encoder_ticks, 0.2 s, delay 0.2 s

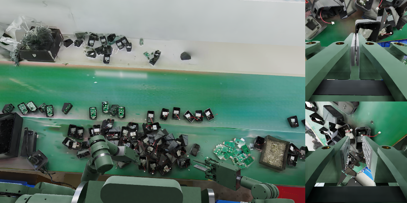R joints 86 -115 99 138 27 -111 -113, 259 -239 83, 40 67 -63, -78 -11 -62, 23. L joints -89 -120 157 -127 7 133 -61, 243 52 109, 2 -38 -93, -1 -93 38, 1. Camera 2 -18 1183, 47 1 -88, 6 -100 1
3025,742,3176,3622,2353,786,765,23,1037,677,3836,607,2131,3561,1351,1

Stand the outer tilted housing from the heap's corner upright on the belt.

3033,738,3152,3608,2326,787,790,24,1020,662,3812,606,2125,3584,1351,0
